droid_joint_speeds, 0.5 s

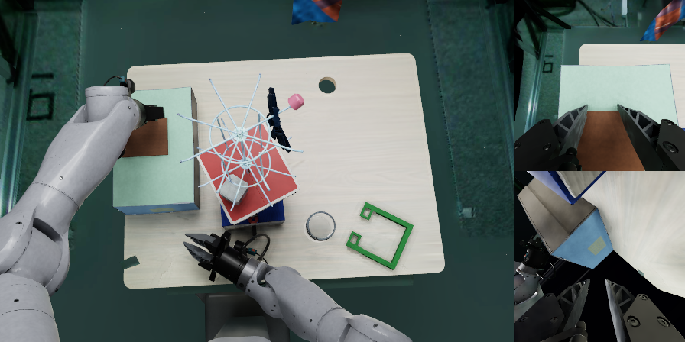R joints -88 -82 29 -40 129 36 37, 248 118 83, 50 86 -12, -65 28 -71, 24. L joints 45 -64 -28 -50 -84 45 28, 545 221 125, 33 1 -94, 1 -100 0, 45. Camera 149 -38 1163, 23 -1 -97, -5 -100 0

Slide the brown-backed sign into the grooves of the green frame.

[0.00, 0.00, 0.00, 0.00, 0.00, 0.00, 0.00, 0.70, 0.07, 0.07, -0.03, -0.17, -0.05, -0.01, 0.11, 0.43]
